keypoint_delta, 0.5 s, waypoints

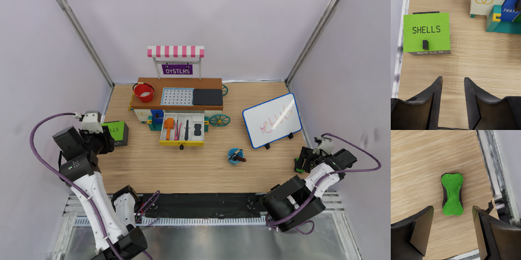R 489 796 277, 21 77 61, 95 -1 -31, 58. L -364 624 326, -6 55 83, 100 1 7, 30. Camera 863, -2 86 51, 100 2 0

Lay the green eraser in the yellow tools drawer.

R501513504501500498493501502
